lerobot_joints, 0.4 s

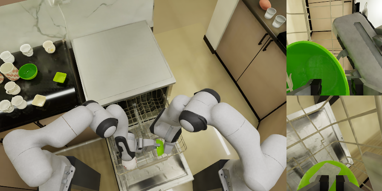R joints 48 72 8 -110 79 159 116, 198 -127 -251, -42 23 -88, -89 11 45, 9. L joints -46 93 -12 -87 -139 104 144, 193 -74 -247, 3 -99 -11, 1 -11 99, 40. Camera -155 1 1207, 45 2 -89, 3 -100 -1
{"right_j1.pos": 48.2, "right_j2.pos": 71.7, "right_j3.pos": 7.8, "right_j4.pos": -109.8, "right_j5.pos": 79.4, "right_j6.pos": 159.0, "right_j7.pos": 116.1, "right_grip.pos": 12, "left_j1.pos": -46.4, "left_j2.pos": 92.8, "left_j3.pos": -11.9, "left_j4.pos": -87.4, "left_j5.pos": -139.4, "left_j6.pos": 104.2, "left_j7.pos": 144.3, "left_grip.pos": 51}

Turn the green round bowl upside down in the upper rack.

{"right_j1.pos": 48.7, "right_j2.pos": 71.8, "right_j3.pos": 7.7, "right_j4.pos": -109.6, "right_j5.pos": 79.3, "right_j6.pos": 159.4, "right_j7.pos": 116.6, "right_grip.pos": 16, "left_j1.pos": -46.4, "left_j2.pos": 91.7, "left_j3.pos": -12.1, "left_j4.pos": -88.3, "left_j5.pos": -140.0, "left_j6.pos": 105.2, "left_j7.pos": 144.3, "left_grip.pos": 50}
